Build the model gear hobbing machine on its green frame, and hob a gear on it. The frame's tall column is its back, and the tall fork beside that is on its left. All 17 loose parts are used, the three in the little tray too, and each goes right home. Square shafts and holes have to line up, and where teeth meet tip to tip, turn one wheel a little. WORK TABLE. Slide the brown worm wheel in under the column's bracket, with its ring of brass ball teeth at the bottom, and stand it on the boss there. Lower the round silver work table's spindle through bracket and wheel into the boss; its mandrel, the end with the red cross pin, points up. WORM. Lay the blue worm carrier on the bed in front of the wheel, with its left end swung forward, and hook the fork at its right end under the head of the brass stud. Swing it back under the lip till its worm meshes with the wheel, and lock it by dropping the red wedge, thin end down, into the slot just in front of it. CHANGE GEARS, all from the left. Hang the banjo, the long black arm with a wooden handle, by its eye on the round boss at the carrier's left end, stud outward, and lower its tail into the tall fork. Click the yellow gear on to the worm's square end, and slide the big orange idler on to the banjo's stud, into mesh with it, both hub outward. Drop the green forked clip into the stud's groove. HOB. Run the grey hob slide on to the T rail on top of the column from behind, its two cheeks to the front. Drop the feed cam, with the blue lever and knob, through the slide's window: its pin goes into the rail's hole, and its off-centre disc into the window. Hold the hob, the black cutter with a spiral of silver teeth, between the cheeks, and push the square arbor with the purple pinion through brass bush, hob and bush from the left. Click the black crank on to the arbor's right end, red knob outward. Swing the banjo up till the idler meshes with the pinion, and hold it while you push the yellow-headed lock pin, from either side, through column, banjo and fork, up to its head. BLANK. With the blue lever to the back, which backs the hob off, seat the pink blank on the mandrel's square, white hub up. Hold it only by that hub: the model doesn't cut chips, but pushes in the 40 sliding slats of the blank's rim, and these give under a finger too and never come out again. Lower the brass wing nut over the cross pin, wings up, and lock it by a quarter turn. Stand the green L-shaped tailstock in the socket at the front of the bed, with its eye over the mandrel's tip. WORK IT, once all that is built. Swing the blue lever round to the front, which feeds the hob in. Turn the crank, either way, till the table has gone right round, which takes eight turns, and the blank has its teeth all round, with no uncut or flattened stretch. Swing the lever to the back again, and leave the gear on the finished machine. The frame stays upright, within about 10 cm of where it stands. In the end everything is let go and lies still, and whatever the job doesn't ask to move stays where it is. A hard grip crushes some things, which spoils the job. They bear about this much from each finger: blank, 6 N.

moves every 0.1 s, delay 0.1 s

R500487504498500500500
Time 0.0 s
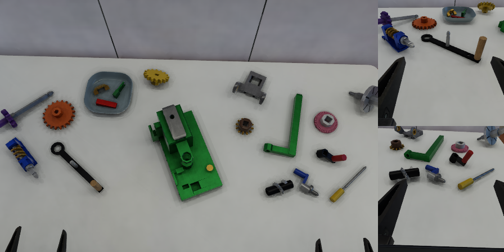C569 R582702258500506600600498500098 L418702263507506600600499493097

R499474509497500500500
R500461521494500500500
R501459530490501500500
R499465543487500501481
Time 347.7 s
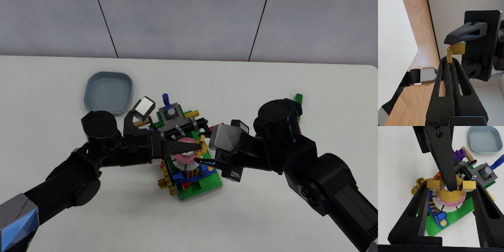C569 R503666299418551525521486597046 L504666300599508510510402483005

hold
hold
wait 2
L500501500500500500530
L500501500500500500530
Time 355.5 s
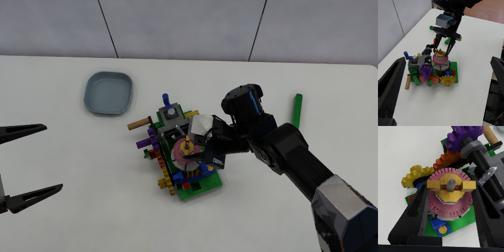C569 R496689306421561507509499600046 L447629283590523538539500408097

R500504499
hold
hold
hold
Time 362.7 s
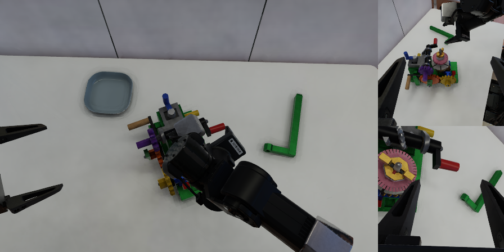C569 R512675308501569573579455542067 L447629283590523538539500408097

R522491508498487489500
R523492508498487489500
R523493507498488489500
R523493508498488489500
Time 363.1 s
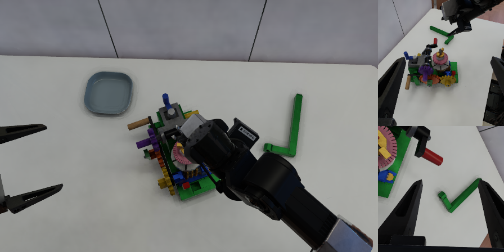C569 R519672310499572570558444559063 L447629283590523538539500408097

R523496507498487489500
R523497507498487488500
R524498506498488488500
R522498507498488489500
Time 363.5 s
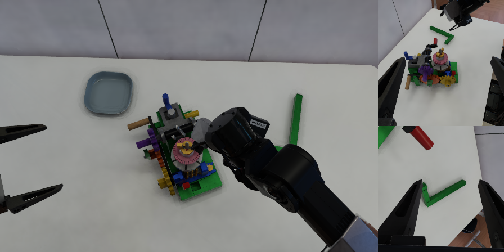C569 R525672312498575567533438571063 L447629283590523538539500408097

R522500507497487489500
R523502507497487489500
R524504506497487489500
R524504506497487489500
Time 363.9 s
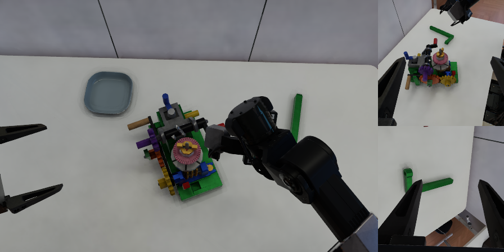C569 R532673314497578562505438578063 L447629283590523538539500408097

R523503506498487490500
R523503506498487490500
R523505505497487489500
R522505506498487490500
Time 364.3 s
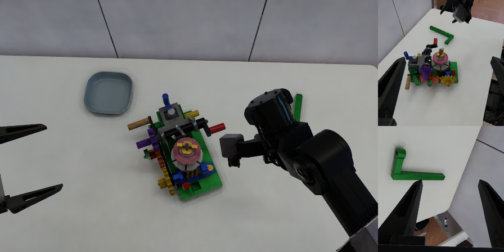C569 R539676315496581558477443579063 L447629283590523538539500408097

R522507506498486490500
R522508506498486490500
R522509505498487490500
R522510505498487490500
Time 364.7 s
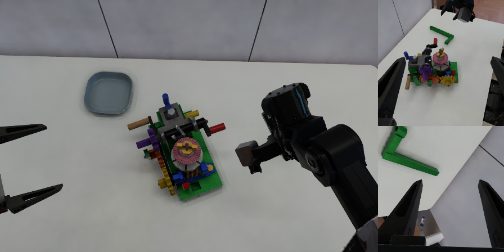C569 R545679317497584554450452572063 L447629283590523538539500408097

R522512506498486489500
R522514506498486489500
R522518506498486490500
R522520506498486490500
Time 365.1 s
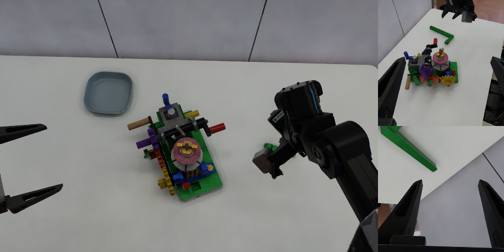C569 R552685319498586551428464559063 L447629283590523538539500408097

R523523505498487489500
R523525504498487488500
R522530503498487488500
R522531502498488488500
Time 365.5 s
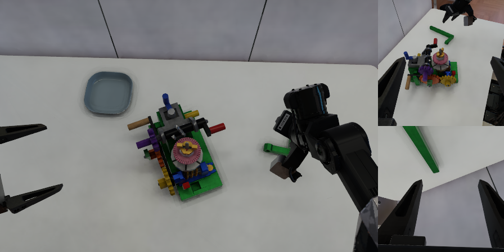C569 R559695321502588548411479541063 L447629283590523538539500408097

R516520500498494493500
R514517500498495495500
R512517502499494495500
R513520500498495495500
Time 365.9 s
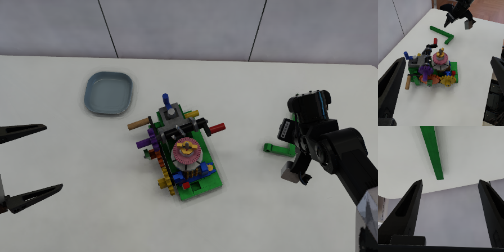C569 R564703321505588547405490530063 L447629283590523538539500408097

R511518500498496496500
R508511501499497497500
R506509501
R505509501
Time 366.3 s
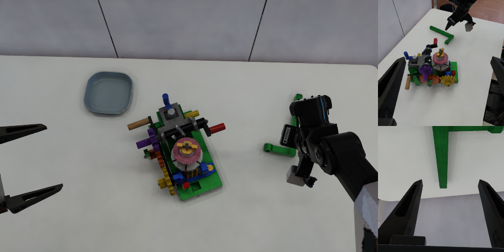C569 R566709321507589546403495524063 L447629283590523538539500408097

R505509501500499499500
R504509501
R504508501499499499500
R504508501
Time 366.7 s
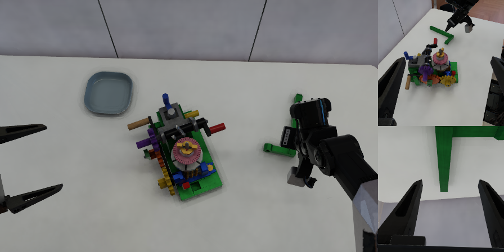C569 R567712321507589546403496522063 L447629283590523538539500408097

R504507502
R503505501
R503503500
R502501501
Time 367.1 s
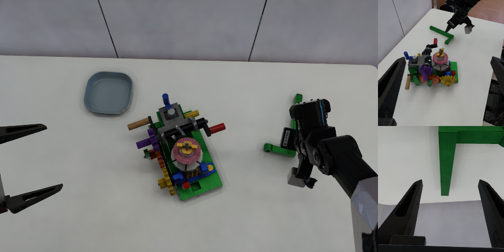C569 R568714321507589545402497522063 L447629283590523538539500408097

R502500501
R502500501
R502500501
hold
hold
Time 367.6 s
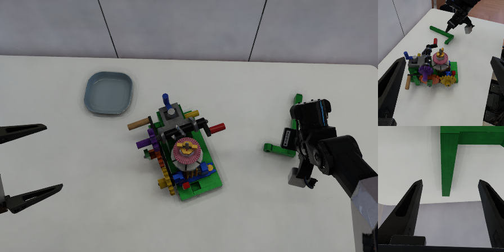C569 R568714321508589545403497522063 L447629283590523538539500408097

hold
hold
hold
R502509507500500500485
R503517514499500500485
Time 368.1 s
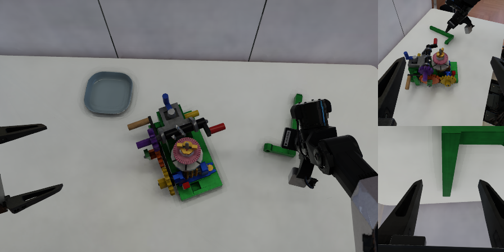C569 R569714322508589545402497522060 L447629283590523538539500408097

R503516511498500500491
R503518508
R502517507
R501516506
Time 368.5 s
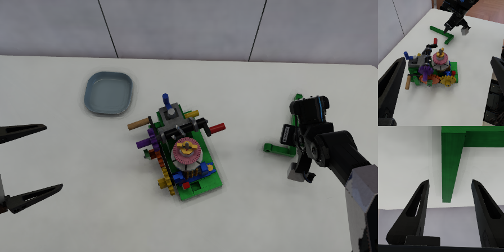C569 R570720326508589545402497522048 L447629283590523538539500408097

R501515504
R501511503
R501509502
R500509502
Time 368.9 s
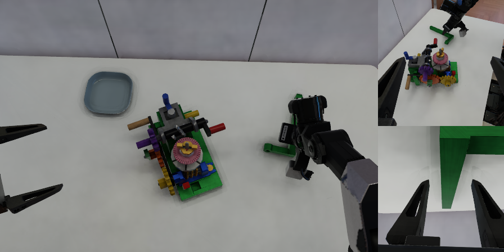C569 R570724328508589545402498522048 L447629283590523538539500408097

R500509503
R500509503
R500508501
R500505500499500501460
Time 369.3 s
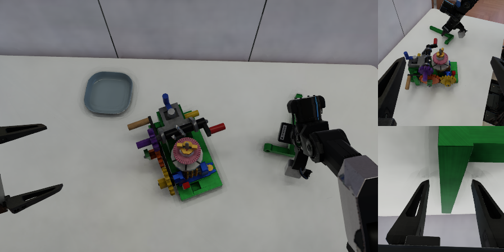C569 R570726330508589545402498522048 L447629283590523538539500408097

R500503499500500501460
R500501500500500500466
R500500499500500500483
R500500499500500500483
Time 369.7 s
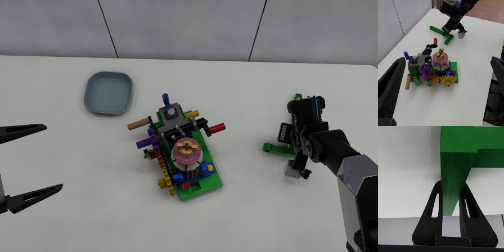C569 R570727330507589545403497522018 L447629283590523538539500408097

R500500499500500500483
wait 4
R500486500
R500472500
R489462499499502506490
R477455501502504512490
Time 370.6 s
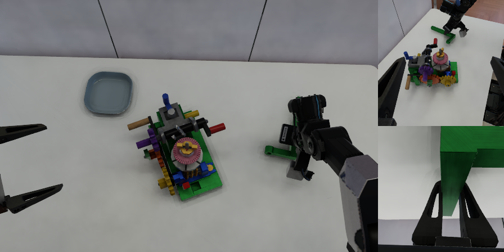C569 R570724327507592540403498523018 L447629283590523538539500408097

R468461498502506515490
R464471493500506516490
R472481495500502511490
R473482494499502511490
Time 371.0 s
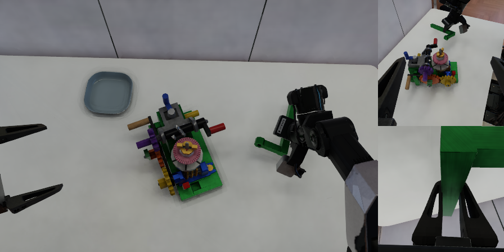C569 R561714325494593537408481533018 L447629283590523538539500408097

R468481490497505514490
R474483493498503510490
R474483491498503510490
R470481487495506513490
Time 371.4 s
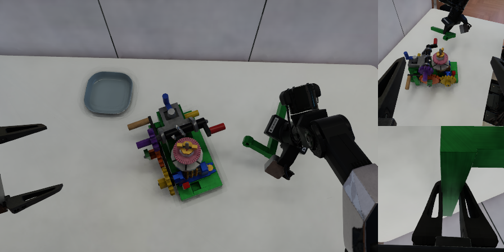C569 R552709321483593532414470541018 L447629283590523538539500408097

R476484490497503510490
R475482490497502510490
R472481485494505513490
R477484489497503510490
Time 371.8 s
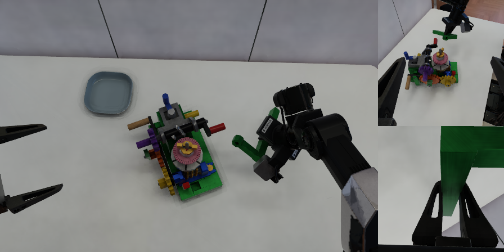C569 R543705316472592526423462552018 L447629283590523538539500408097

R477483487496503509490
R473479482492505512490
R478482487495502509490
R479482486495502509490
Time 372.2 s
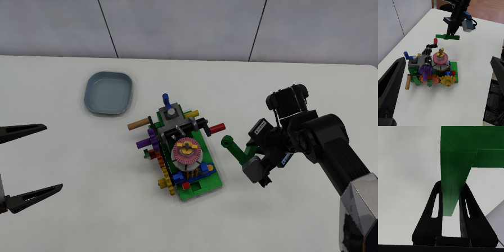C569 R535701310461590518433459562018 L447629283590523538539500408097

R475479481491505512490
R480482486495502509490
R481480485495502509490
R478476480490504512490
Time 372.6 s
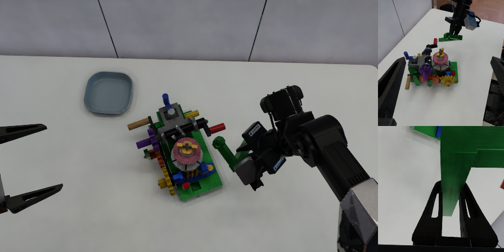C569 R528696304452587511443459571018 L447629283590523538539500408097

R474471476489504514490
R475469477489503514490
R477467478489502515490
R478466481490502516490
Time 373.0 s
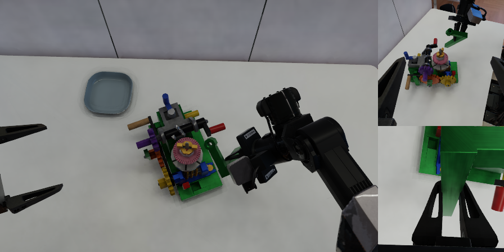C569 R519687296438578499455465582018 L447629283590523538539500408097

R480467484490501516490
R481467486491500516490
R482476490489499515490
R482485492487498513490
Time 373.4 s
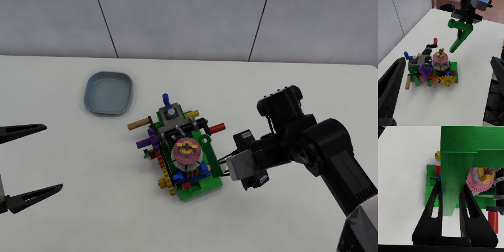C569 R512676290423562489465472589018 L447629283590523538539500408097

R481503499484498508490
R480517503482497505490
R482527505484498503490
R486529505488498501490
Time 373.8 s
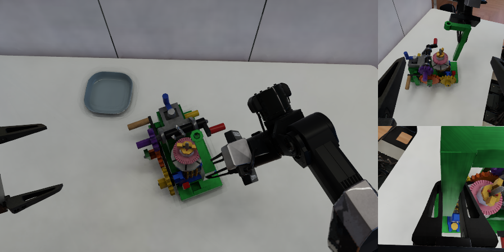C569 R506677289416550476466488593018 L447629283590523538539500408097

R490523502491498500490
R491515501494499501490
R494509501496499502490
R496506499498499502490
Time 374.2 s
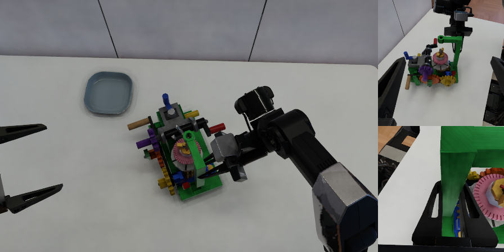C569 R503687291417547470466500594018 L447629283590523538539500408097

R497505499
R497505498
R497503498500499502490
R497501497
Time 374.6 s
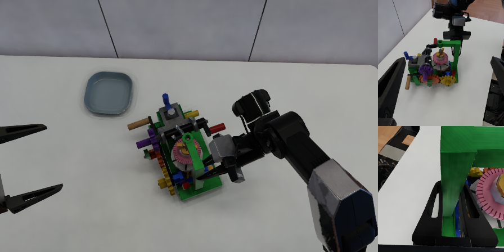C569 R502691291417546469466502594018 L447629283590523538539500408097

R497501498500499502490
R498501498
R498498498
R498496498
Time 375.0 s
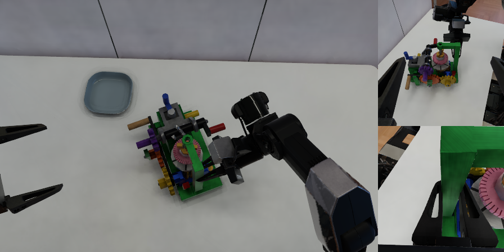C569 R502693291417546468465502594018 L447629283590523538539500408097

R497495499
R497494499
R498494499
R498495499
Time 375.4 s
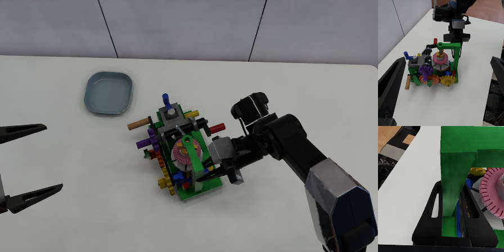C569 R502693291417545468465502594018 L447629283590523538539500408097

R499497499
R499498499
hold
hold
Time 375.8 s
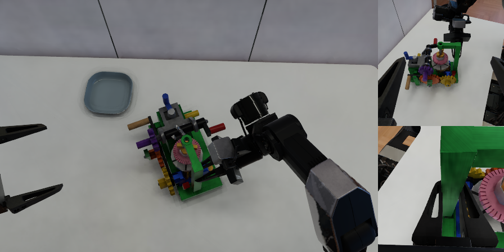C569 R502692290416545468465501594018 L447629283590523538539500408097

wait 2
R500501502
R501501503
R501504503
R501507503
R501510501
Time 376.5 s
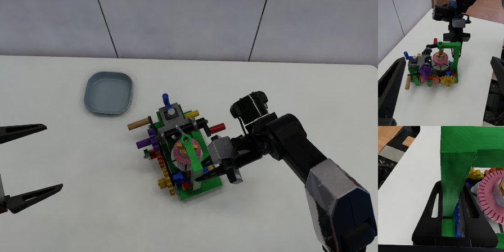C569 R501692291416544468464500593018 L447629283590523538539500408097

R501510501
R501510501
R501510501
R501509501
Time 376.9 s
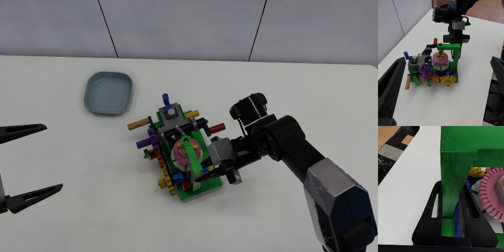C569 R501694291416544468464500593018 L447629283590523538539500408097

R501509501
R501510501
R501508501
R501506500
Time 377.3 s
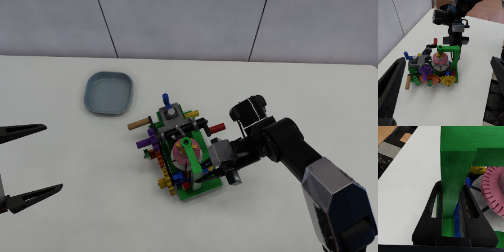C569 R501697291416544468464500593018 L447629283590523538539500408097

R501504500
R501503500
R501503500
R501503500
